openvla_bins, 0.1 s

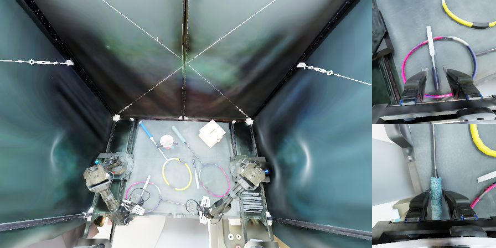R 92 582 1079, -33 36 87, 21 -88 44, 28. L -318 512 1079, 18 -17 97, 92 38 -11, 36. Camera 1242, 2 -45 -89

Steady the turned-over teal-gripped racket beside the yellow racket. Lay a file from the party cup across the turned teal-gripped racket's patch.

128 128 128 128 128 128 255 134 120 128 119 116 148 140
